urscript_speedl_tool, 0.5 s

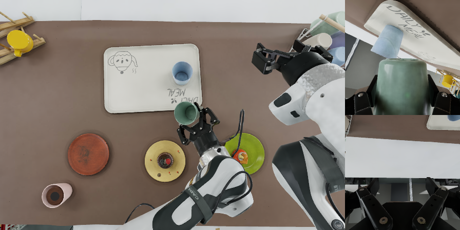R 251 505 232, -8 67 74, -100 -2 -9, 87. L 58 751 110, -39 38 84, -75 39 -53, 68. Camera 862, 1 99 12, 100 -1 0

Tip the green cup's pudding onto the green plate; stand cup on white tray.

speedl(in_tool([0.000, 0.000, 0.000, 0.00, 0.00, 0.00]), a=5) # right
rq_move(1) # right
speedl(in_tool([-0.046, 0.074, 0.116, -0.34, -0.09, 0.08]), a=5) # left
rq_move(174) # left
